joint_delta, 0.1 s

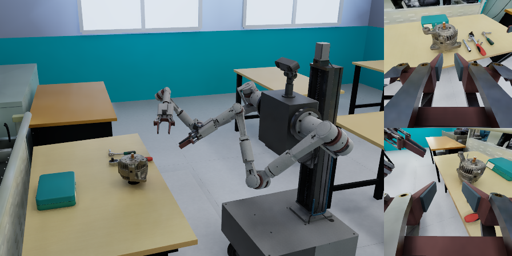R joints 151 -68 -88 -78 77 104 -41, 650 -237 181, 32 82 -47, 93 -37 0, 51. L joints -129 -115 150 -111 19 111 -38, 618 -21 186, 78 -24 -57, -29 -96 0, 23. Torso joints 301. Base. Camera 1177 1649 913, -32 -88 -34, -94 34 0

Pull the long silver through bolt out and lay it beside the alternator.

R500500500500500500500502 L500500500500500500500499 B510500500
